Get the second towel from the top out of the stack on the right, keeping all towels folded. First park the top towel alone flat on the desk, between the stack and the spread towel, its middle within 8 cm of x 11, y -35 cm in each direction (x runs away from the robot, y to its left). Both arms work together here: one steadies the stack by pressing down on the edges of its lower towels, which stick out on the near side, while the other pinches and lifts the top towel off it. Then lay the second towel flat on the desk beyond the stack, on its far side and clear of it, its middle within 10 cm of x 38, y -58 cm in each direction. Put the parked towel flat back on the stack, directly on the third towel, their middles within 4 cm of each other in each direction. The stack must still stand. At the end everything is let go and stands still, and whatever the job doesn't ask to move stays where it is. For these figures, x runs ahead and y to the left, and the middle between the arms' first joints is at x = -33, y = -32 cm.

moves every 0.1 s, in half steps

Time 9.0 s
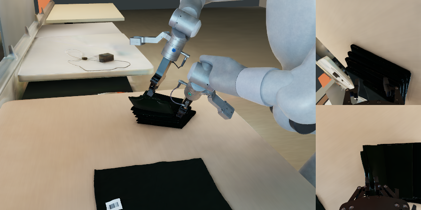C522 R493603527458591507533508594010e539525599 L523621540483568571458561432050e578561429

R491474457489492502492e501512496
R491484435484488501492e499524487
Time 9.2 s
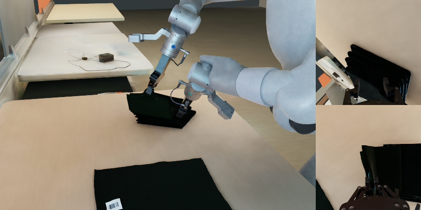C522 R492600524458591503530511595010e539526599 L523621540483568571458561432050e578561429

R495492448486492500492
R495506451488492499492
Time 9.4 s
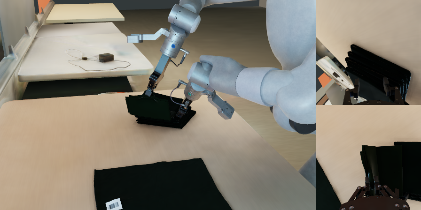C522 R492599518458591496527517595010e539528597 L523621540483568571458561432050e578561429

R493516437486488500492
R496514446488488499492
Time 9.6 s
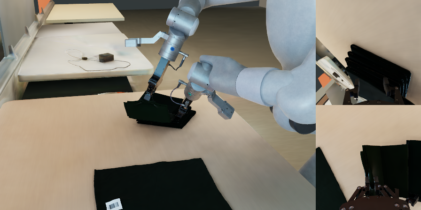C522 R491601511458590489522522595010e538530595 L523621540483568571458561432050e578561429

R497522452493492500492e500540476
R494532442493494500492e501550464
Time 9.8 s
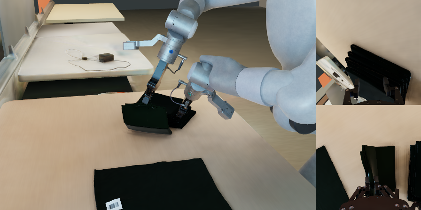C522 R490603506458590485520525595010e538533593 L523621540483568571458561432050e578561429

R503534451493494495492
R500534454495494497492 L503482499
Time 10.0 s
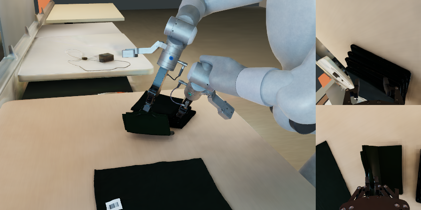C522 R490607502460590483518526595010e538536590 L523621540483568571458561432050e578561429

R494540449494494498492 L506464499
R498534457496494499492e507542469 L503464499
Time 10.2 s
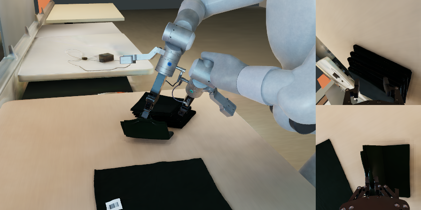C522 R489611497460590480516528595010e538539586 L525618539484569571459560432050e578561428

R498532467e511544471 L515476479
R501538464 L535486456
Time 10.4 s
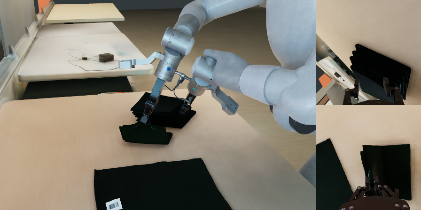C522 R488614494461590480516528595010e539543583 L527616536484569571458560432050e580560425

R503542461497498498492 L544492443
R501524474 L524492468
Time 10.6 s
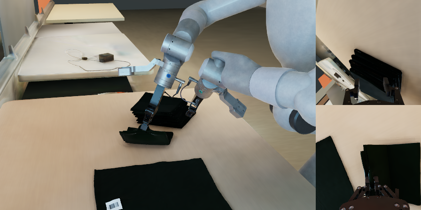C522 R489618491461590479515529594010e539545580 L531617531484569571458560432050e584560419

R501524481 L524490468
R497530476e512532472 L536486459
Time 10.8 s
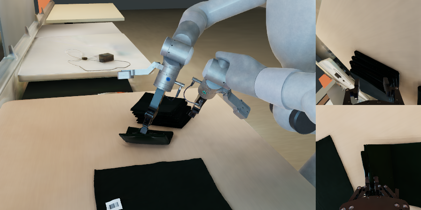C522 R488620489461590478515529594010e539546578 L534616528484569571458560432050e587559416

R499536473e516536470 L540492450
R505526479499498497492 L526492469
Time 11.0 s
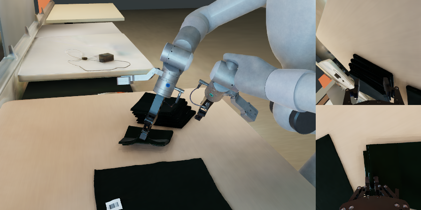C522 R488623487461590479515529594010e540549576 L538616524484569571458560432050e590558412

R503518485 L520492475
R498514489 L520490475
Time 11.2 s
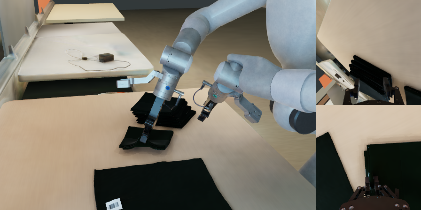C522 R488626486462590478515529595010e541550574 L540616520484569571458560432050e593557409

R500514490 L520492475
R501512491 L514492483
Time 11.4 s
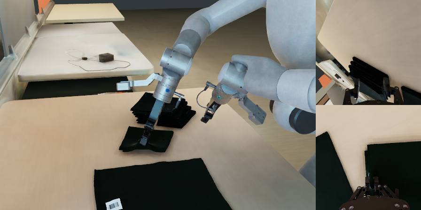C522 R488627485462590478515529595010e541551573 L543616518484569571458560432050e595556407

R500508493e510516492 L512492486
R500506493e510516492 L508492489
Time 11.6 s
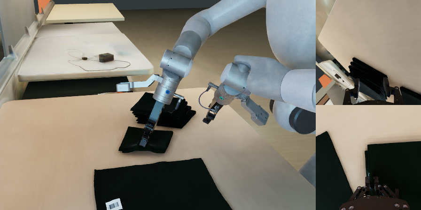C522 R488628485462590478514529595010e541552572 L544616516484569571458560432050e597555405

R502508494 L507492490
R500506493 L506492492
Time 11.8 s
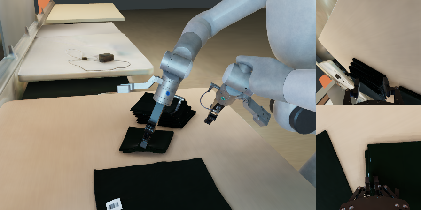C522 R488629484462590478514529595010e542553572 L545616515484569571458560432050e597555404

R499504494 L508492491
R500504493 L508492491
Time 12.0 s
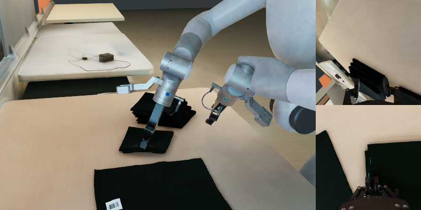C522 R488629484462590478515529595010e542553571 L546615514484569571458560432050e599554403

R499502494 L502492497
L497492501
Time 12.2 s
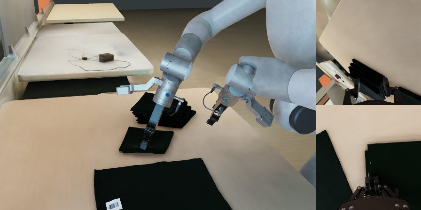C522 R488630484462590478515529595010e542553571 L546615513484569571459560432050e599554403

L498492503
L498492503
L498492503
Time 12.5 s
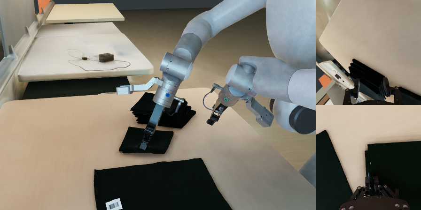C522 R488630484462590478514529595010e542553571 L546615513484569571458560432050e599554403

L498494503
L497494501
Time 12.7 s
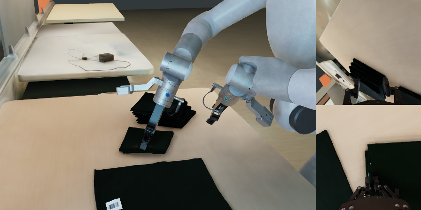C522 R488630483462590478514529595010e542553571 L546615514484568571458560432050e599554403

L497496501
hold
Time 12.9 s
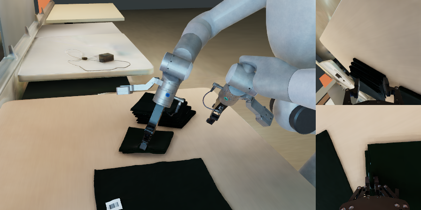C522 R488630483462590478514529595010e542553571 L546615514484568571458561432050e599554403

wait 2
R500498500500500500527 L502500497
R500496500500500500527 L507500493
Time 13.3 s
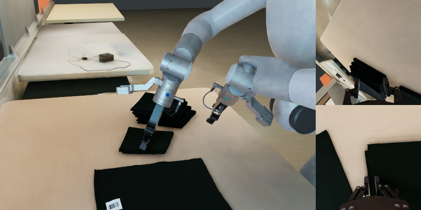C522 R488630483462590478514529595022e542553571 L546614513484568571458561432050e600554402

R502480501500500500521 L511500488
R505466503500500500505 L511500488
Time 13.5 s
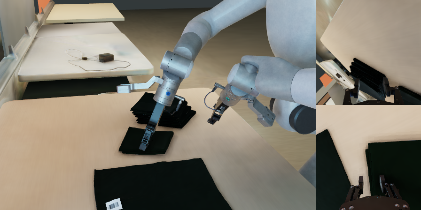C522 R488629483462590478514529595035e542553571 L547614513483568571458561432050e600553402

R504452522502504504500 L511500488
R505446542507506507500 L510500490
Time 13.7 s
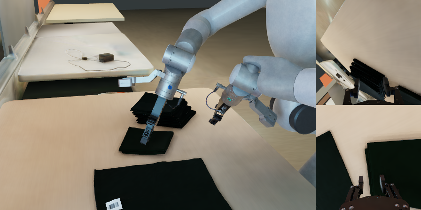C522 R489623486461590481515527595035e541551574 L548614511483568571458561432050e602552401

R503454541507504505500 L508502491
R504456544507504505500 L508502491
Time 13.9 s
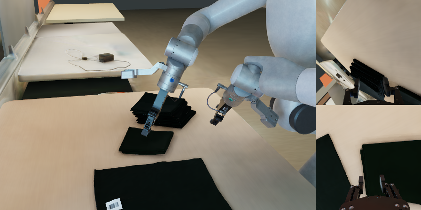C522 R490618490459590484516525596035e541550577 L549614510483568571458561432050e603552400

R505454552510508507500 L510502490
R506454551509506508500 L510500490
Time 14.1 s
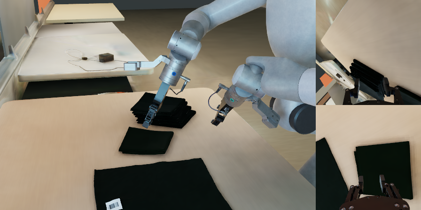C522 R491614496457589488518522596035e541548581 L550614509483568571458561432050e603551399

R507458553507506507500 L507502493
R508460562510508507500e491462540 L504502498
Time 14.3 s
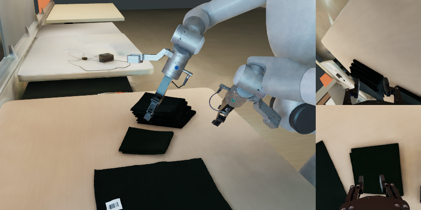C522 R492610501455589492520519596035e540546584 L550614509483568571458561432050e604551399

R506464558510506507500e483444535
R504476561511506508500
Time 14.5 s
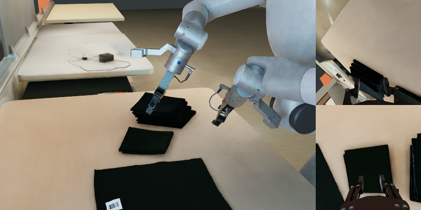C522 R493608505453588495521517596035e539542587 L550614509483568571458561432050e604551399

R506488572515508510500
R508494569513508509500e486434524
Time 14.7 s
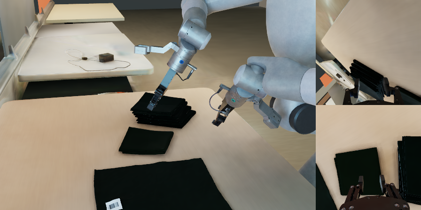C522 R495607514450587502525512596035e538535590 L550614509483568571458561432050e604551399

R506490568513508509500
R505490569513508509500
